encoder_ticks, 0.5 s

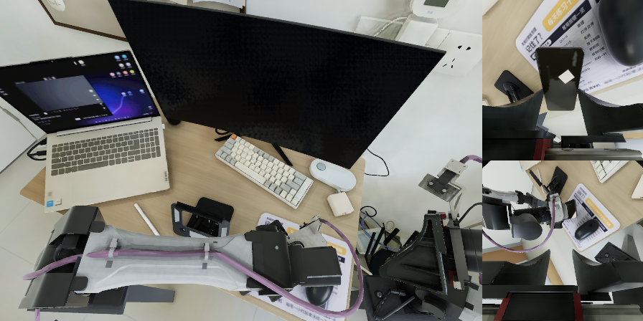R joints 52 28 51 -63 -17 46, 36 -236 226, 23 75 -62, 33 -66 -68, 49. L joints -87 127 106 -59 -17 -27, 58 -41 53, 30 -16 -94, -82 -54 -17, 76. Camera -23 3 626, 54 3 -84, 3 -100 -1
2636,2372,2631,1332,1857,2571,49,1061,3495,3259,1379,1856,1739,76

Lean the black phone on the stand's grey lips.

2636,2372,2631,1332,1857,2571,49,947,3274,2993,1497,1624,1809,35
